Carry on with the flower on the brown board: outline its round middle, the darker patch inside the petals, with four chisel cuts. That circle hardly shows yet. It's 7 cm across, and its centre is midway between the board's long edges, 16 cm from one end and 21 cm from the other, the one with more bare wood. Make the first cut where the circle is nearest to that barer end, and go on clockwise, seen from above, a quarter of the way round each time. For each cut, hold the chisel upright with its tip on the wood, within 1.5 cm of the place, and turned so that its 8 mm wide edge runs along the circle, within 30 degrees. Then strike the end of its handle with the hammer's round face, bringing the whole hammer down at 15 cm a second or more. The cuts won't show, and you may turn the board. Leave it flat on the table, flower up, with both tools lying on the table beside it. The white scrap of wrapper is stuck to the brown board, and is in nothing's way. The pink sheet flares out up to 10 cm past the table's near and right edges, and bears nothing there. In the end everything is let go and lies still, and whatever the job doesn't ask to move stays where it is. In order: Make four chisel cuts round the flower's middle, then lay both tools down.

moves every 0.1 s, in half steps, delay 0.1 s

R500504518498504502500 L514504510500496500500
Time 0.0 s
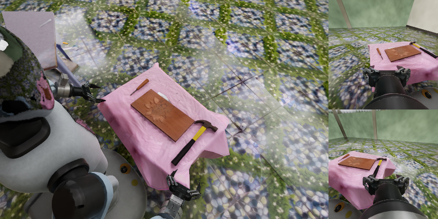C558 R529712300540555573588499452104e419677203 L416717411571561535546497411103e318678307

R502508534498506502500 L526508520498494502500
R501510572498510502495e544528503 L558512539496490502495e451496609
R503518596494516506495e623496448 L579516557496484504495e410458691
R495516616494514508491 L587530553492484508492e423444741
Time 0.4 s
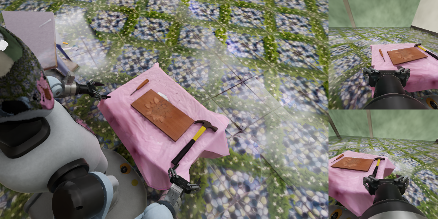C558 R532714309545558568583500445101e427680203 L423718419568561540553496415101e316679320

R493528616488514508493e769480457 L591536555490484510494e479472742
R494540622484518512491e796504520 L593538563490482512491e531498730
R496546626480520514494e785536590 L593532567492482512494e570520693
R506554626472520516492e764552649 L591524567492486510491
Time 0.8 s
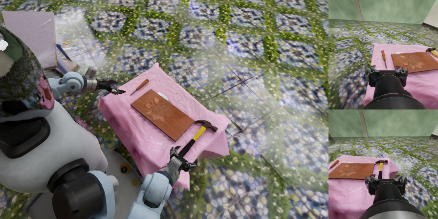C558 R532716329548561562577504436091e464681199 L440725431558568545565494424092e313676362

R512552626468518518494e724556689 L589520567490486508494
R523544614466512518491e690532696 L585518571488484510491e610508627
R529532602470506520494e648506680 L583518571484486512494
R537518568474502520491 L569514569480490516491
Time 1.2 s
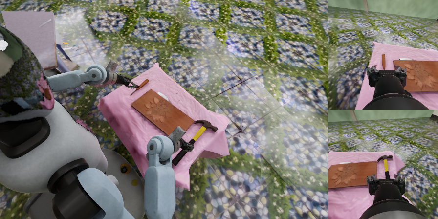C558 R532727350542579544569504428082e501688227 L457730443547577543574492433082e333679390

R536518536474498520494 L557512563476492518494
R538516512474494520491e603406551 L531506556478496522491
R540516491474492520494e604376535 L513502546478500524494
R542512481474492516491 L496498536478502524491
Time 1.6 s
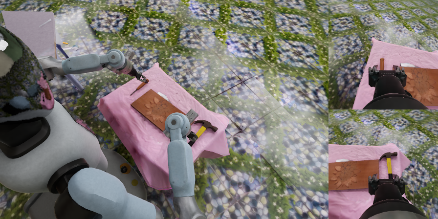C558 R536731357524592530572504430072e522675246 L468734451535590528577489437073e353666411

R540510477472490516494 L486494532480504524494
R532506480478492510491e564348537 L482494528488504520491e559346549
R540500479484496502494e538378530 L482494526492504516494e552372531
R520502488492498502500 L488492522500502510500
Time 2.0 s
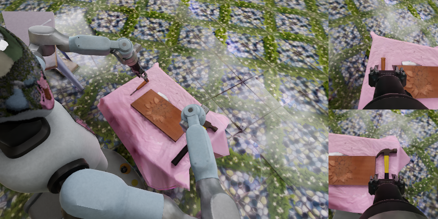C558 R540733354511598515576501435062e537648252 L467734453522597512576490436063e364639424

R516498496 L492496514
hold
hold
hold
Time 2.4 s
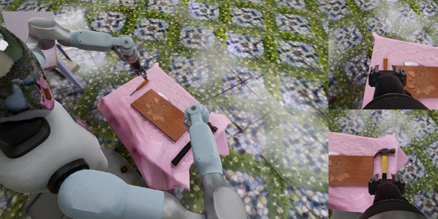C558 R542733353511598513576500435060e539641254 L465733456519597513576493436061e367632426

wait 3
R500522502500500500487 L502520500500500500487
R500540504500500500487 L506538500500498500487
R498534498498500500491 L500534498500498502491
R500526498e504484512 L498528500
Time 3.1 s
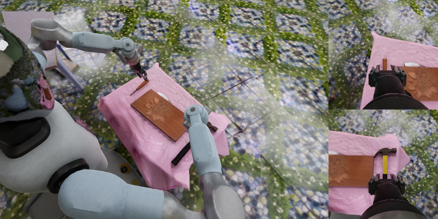C558 R542738353511598513576500436049e539643255 L466737455520597513577493436050e369633426

R504526502e506478514 L502526504e518486504
R508526500 L500528502e522482504
R506516500 L498516508
R502514500 L500512508
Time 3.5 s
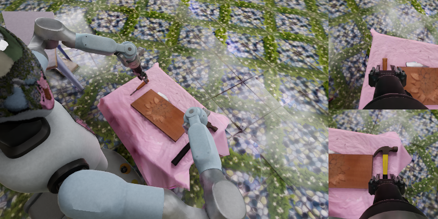C558 R542742354511599513577500436048e540641258 L467742455519597513577493436049e372631426

R502516500e504478512 L502512504
R502516500e506472516 L500516502e516486502
R508510500 L500516502e518482502
R504508500 L498508506
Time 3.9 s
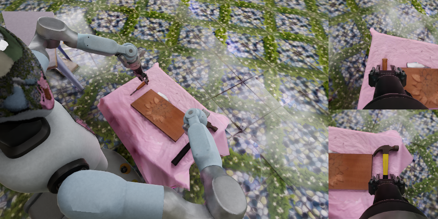C558 R543745354511599513576500436048e540638260 L468745455519597513577493436049e375631427

R502508500 L500506506
R502510500e504480514 L500508504
R502508500500502500460e504478512 L498508502500500500460e510488500
R504500498500500500460 L498506500500500500460e508488500
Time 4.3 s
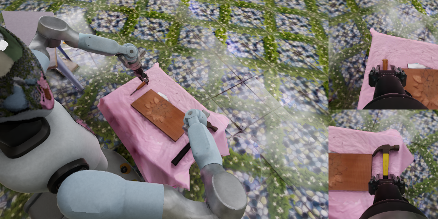C558 R543747354511599513576500435042e540637261 L468746456519597513577493436043e376630427

R502502498500500500464 L498498504500500500464
R500502500500500500477 L500498502500500500477
R500500500500500500477 L500500502500500500477
R500500498500500500477 L500500502500500500477
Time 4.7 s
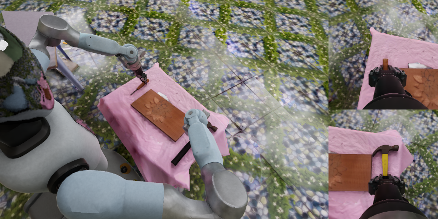C558 R543747354511599513576500435023e541635262 L468747456519597513577493436024e377628427

hold
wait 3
R500484500 L496482498
R500466500 L494464494
R486432516504502502490 L500444488500506494490
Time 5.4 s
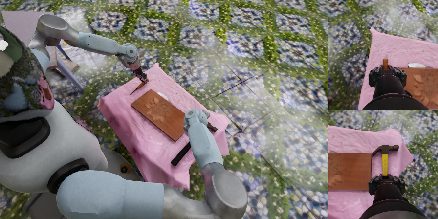C558 R542746353510599512576500435023e541634261 L467745456519597513577494436024e376627427

R474408532510502502490e504454494 L508434482502514488490
R451408553516502506490e502458502 L520444478504522480490
R435420557516502508490 L530458470502528474490e458476493
R427426557516502510490 L528468466500528476490e464476492
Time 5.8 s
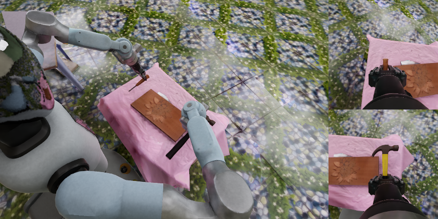C558 R535732359506598518574507433023e541628260 L470734452531594511567486427024e367624426

R425420563518504512490 L526468474504528476490
R425418561522504512490 L528470472502528474490
R425420559522504514490e500508496 L526472468500526474490
R421420555524504516490e500518490 L526470470502526474490
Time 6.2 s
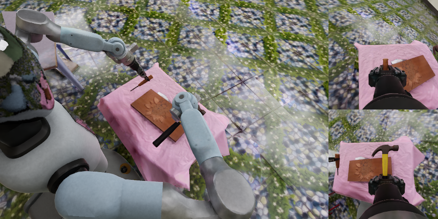C558 R519718369498595530570522433023e541626261 L477727446550586504546477414024e360621424

R425422553526506518490 L526470468500526474490e482492494
R421422545528506522490 L528472468500526472490e488494496
R423420543530508522490 L524474474502526474490
R430426535532508522490e494540464 L520476472500522474490
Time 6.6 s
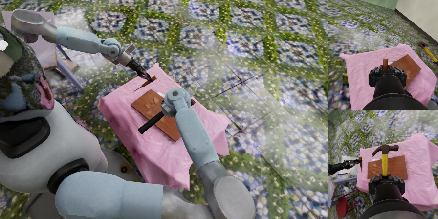C558 R503703379487587547562544435023e541629257 L483720439567574492522470407024e356621423

R436432529532506522490e491552460 L522478470498522472490
R442440521530508524490 L522480466498522472490
R446438521532508524490 L522478470500522472490
R452442515532508522490 L524478464498522470490
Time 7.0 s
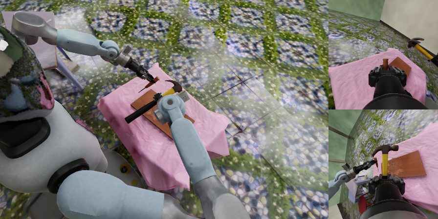C558 R491691384477572566548567443023e539636250 L488714432578558478498467406024e356624423

R454446511530508522490e483542456 L524480464498520468490
R456450507530508522490e479546454 L519484460500518468490e508540502
R460450505532508524490 L519486456498518468490e510544502
R462452500532508524490 L519486452498516466490
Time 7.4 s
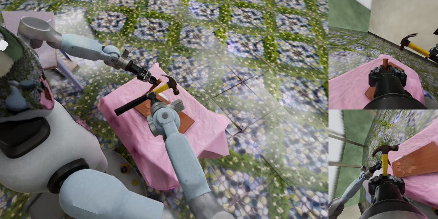C558 R482682386472552581533584457023e536643241 L493709423586538465476469408024e358630424

R464454500530508522490 L517488454500514466490
R464454498530506522490 L515490450500514466490
R466456498530506522490e476544472 L515490450500512466490
R468460496530508524490e474552476 L513492446500510466490
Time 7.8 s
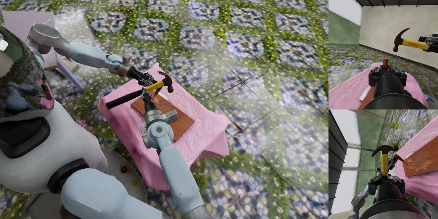C558 R476674386471528592516596476023e532648234 L497705412588514455458478412024e363639424

R468456496532508526490 L513492446502510464490e520568490
R468466496528506520490 L513496444502510464490e518578484
R472482496522506516490 L513496448502506464490
R482496498512502512490 L509512458502504474490
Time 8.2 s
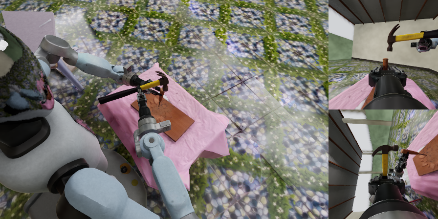C558 R471668386475505597500600495023e528656230 L500702400585491448447492415024e368651422

R492504500506500506490 L506526470502504482490e514568476
L502528490502500492490e498562474
R498490502 L502524504
R498486502 L502510508
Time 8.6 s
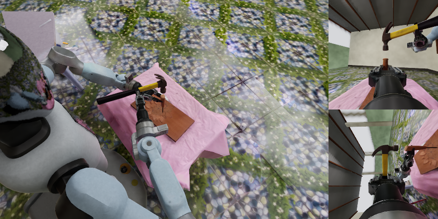C558 R469671385475502597496600497023e527659230 L501707394582483446445499417024e371663418

R498486502
R498490502
R500492502
R500494500
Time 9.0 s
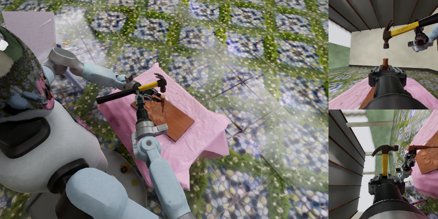C558 R469669385475501597496600498023e527660231 L501708395583483446445499416024e371664418

hold
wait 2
R498494502 L500504498498502498490
R498490504 L498510494
R498494504 L500518498
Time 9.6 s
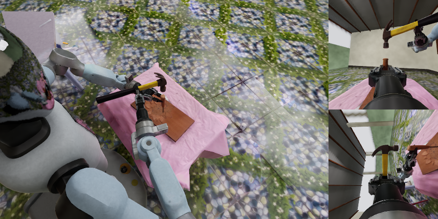C558 R469668386475500597496600499023e527660231 L501708394582482446445499417024e372665417

L498520500e488538478
L500512502e486534480
L500506504
L498506502
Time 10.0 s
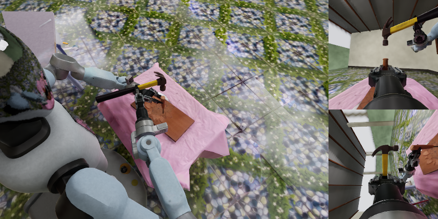C558 R469668386475500597496600499023e527660231 L501710394582481446444500417024e371670415

L498506502
L500506502
L500506500
L498506502
L498506502
R500582498 L498506500
R502664498 L498506500
R504642496492500502490 L498506500
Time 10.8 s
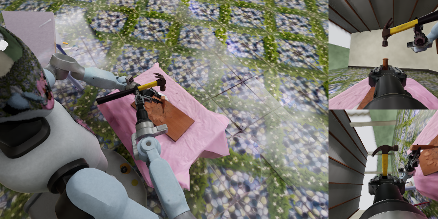C558 R468676386475497597497600502023e526662232 L501710394582481446445499417024e371670415

R508556498494502500490e484522492 L498506500e492514490
R506432500e496492482 L498506500e488520486
R504350498 L498504502
R494368498506498498490 L496488500498498502490
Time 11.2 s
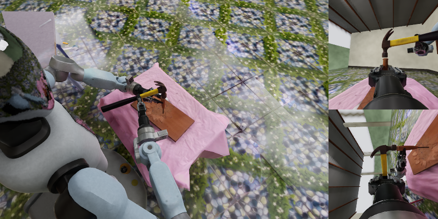C558 R470680386476503597496600496024e523666231 L501710394582481446445500417024e369672413

R484442496508496498490 L496474500498496502490
R488508496e492512498 L492472498500484498490e444504487
R488506498 L490474492500474496490e428512475
R484500498 L482480490496464496490
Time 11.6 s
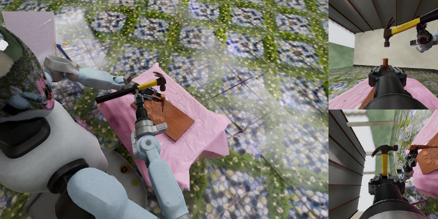C558 R468668386475500597497600499023e525663230 L501708396587483454453499412024e362671412

R482498498 L482482488498460498490
R478500496 L480484482498458498490
R478502496 L478486480498456496490e433532445
R478500496 L478488480496454496490e439550431
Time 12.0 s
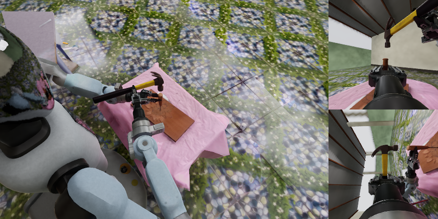C558 R465668386475500597497600499023e524665231 L497707397597483485485501401024e348672407

R480500496 L478486492494448496490
R480500496 L480482488496450496490
R480502496 L480484486496452496490
R480502496502500500490 L482486490496456496490e491568414
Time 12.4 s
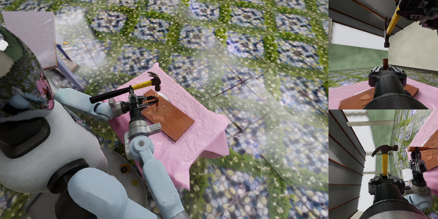C558 R462668385475500597497600499023e524667232 L492707397596483523524501403024e340682393

R478502496 L486488492498460496490e499570406
R478500496 L484500498498464496490
R480498496 L488512498498470496490
R486500498 L496522500498484498490
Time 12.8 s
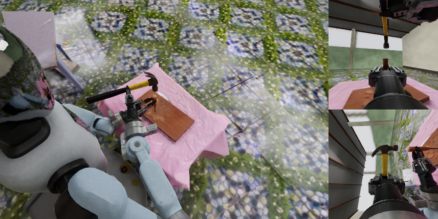C558 R458668385476499597497600500023e523669234 L489707396585481549550500414024e341694378

R488500498 L500524500
R492500498 L500510502
R494500498 L502506502
R496500498 L502506500
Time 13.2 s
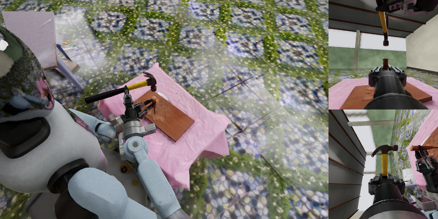C558 R457668385475499597497600500023e523670234 L489710396582480553554499416024e343697374

R496502498 L500506500
L500506500
L500506500
L500506500
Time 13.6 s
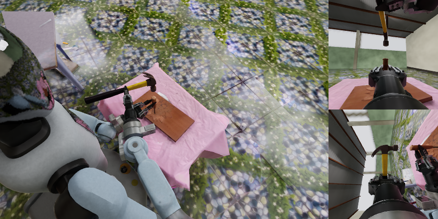C558 R457669385475499597497600500023e522671234 L489710396582480553554499416024e343697374

L500504500
R500580500 L500504500
R498662500 L500504500
R504644500492502502490e464540486 L500504500
R508558500494502500490e480518488 L500504500
R510432502496502500476 L500504500
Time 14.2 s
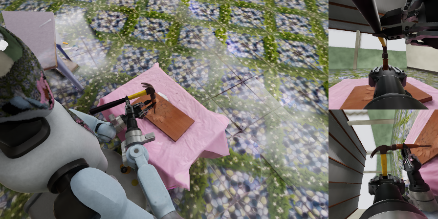C558 R455687385474497597497600502024e518676233 L489710396582480553554499416024e343697374

R508352500496502500476 L500504500
R500368502506500500476e510488504 L500488500
R492442502508498498490e496508502 L500472502498504502490
R500510508 L500470506500518500490
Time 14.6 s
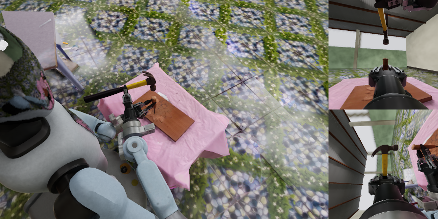C558 R456668385475498597496600501023e520673234 L489709396583482553554499416024e342696375

R504504514 L502470508502530496490
R502500518500500502490 L500476518502536496490
R504500520 L500480516502542496490e473440556
R506500520 L500486520504546498490e481442550
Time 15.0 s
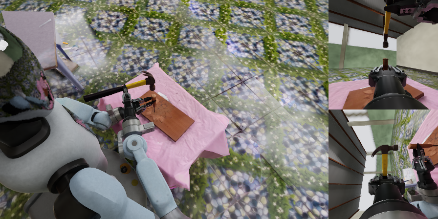C558 R455668388475499597495600500023e519676236 L489707397593482532532498405024e337686386

R504500518 L498488526502548498490
R504500518 L498484530504550496490
R504500518498500500490 L498488526506552496490e520482534
R504500520 L498494526504550498490e530506518
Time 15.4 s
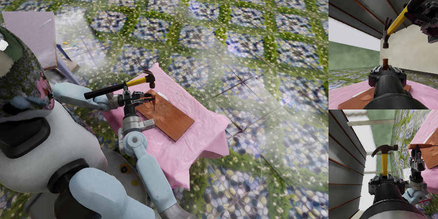C558 R455668391475499597495600500023e519678239 L488706399598481495494497400024e337676397

R504498520 L500492534502546498490
R504500520 L502488536504542498490
R506500518 L504490530504540498490
R506500518498502500490 L504502524502534498490e576538505
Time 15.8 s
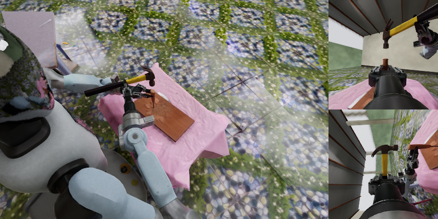C558 R455668394474499597495600500023e519679243 L487706403590481460459498409024e347678401

R506500518e492514516 L504512522502528498490e580540499
R504498514e492512510 L504518520502512496490
R504500510 L506518518
R504502506 L502510504
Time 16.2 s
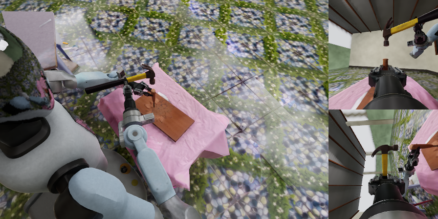C558 R455668397475500597495600499023e518681246 L487709406582480446445499417024e359684402

R506502504 L502506502
R506500502 L500506502
R504500502 L500506502
R504500502 L500506502
R504500502 L498506502
R504500502 L498506502
L498506502
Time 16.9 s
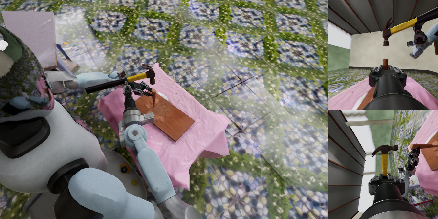C558 R455668397475500597495600499023e518682246 L488709406581479446445500417024e360685401

L498506502
L500504502
R502582502 L500506500
R504664502 L498506500
R502646500490500504490e460532473 L498504502
R502558498494500502490e476520486 L500506502
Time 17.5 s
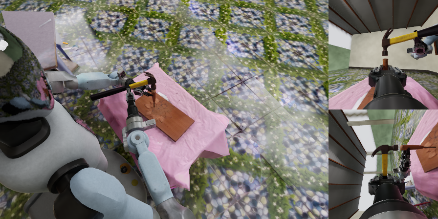C558 R455684398475498597495600501024e515684244 L488709406581479446445500417024e360685401

R504430500498502502476 L498506500
R502352500498502500476 L498504500
R498368498506500500476 L500488500
R494440496508498500490e494506502 L500474500500496502490
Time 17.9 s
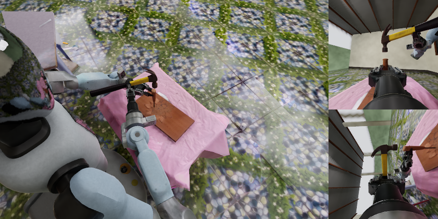C558 R457672398476501597495600498023e515684244 L488709406582479446445499417024e359684401

R502506498e488510490 L506472498502484500490
R514502500 L512476494502474498490
R516500500 L512482488500466496490e437510459
R516502500 L514486488500462496490e441520447
